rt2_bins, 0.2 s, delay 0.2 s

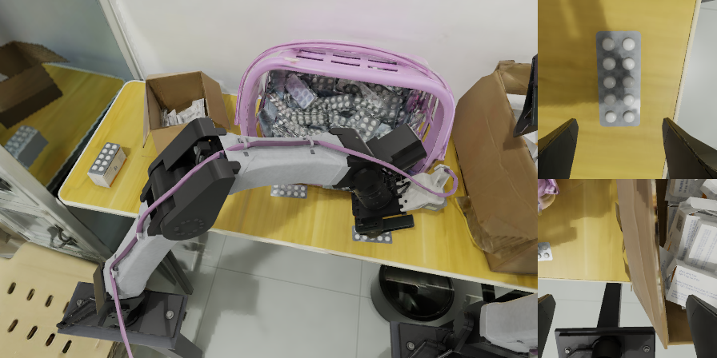R 276 -359 313, 47 -2 -88, -3 -100 0, 87. L 220 -154 68, 2 -52 -85, -100 -4 1, 57. Camera -121 17 716, 54 7 -84, 12 -99 0

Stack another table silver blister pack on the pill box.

0 128 128 128 128 128 128 0 128 128 127 128 128 128 90
